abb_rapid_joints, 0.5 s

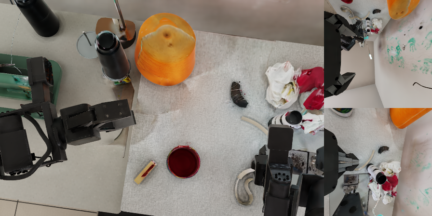R joints 8 -44 21 -134 -86 52 -74, 313 -211 83, 51 -11 -85, 5 -99 16, 3. L joints -44 94 -66 -143 154 13 -18, 316 90 390, 38 -93 0, -4 -2 100, 106. Camera 211 39 970, 20 3 -98, 13 -99 0
T_ROB_R: MoveAbsJ [8.2,-44.0,20.5,-133.7,-86.4,51.8,-74.2], vmax, fine, tool0;
T_ROB_R: g_MoveTo 2.9;
T_ROB_L: MoveAbsJ [-44.4,94.2,-65.5,-142.9,153.6,13.1,-18.0], vmax, fine, tool0;
T_ROB_L: g_MoveTo 106.3;

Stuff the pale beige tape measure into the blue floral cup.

T_ROB_R: g_MoveTo 0.0;
T_ROB_L: MoveAbsJ [-44.4,93.3,-65.4,-141.0,167.9,18.7,-14.1], vmax, fine, tool0;
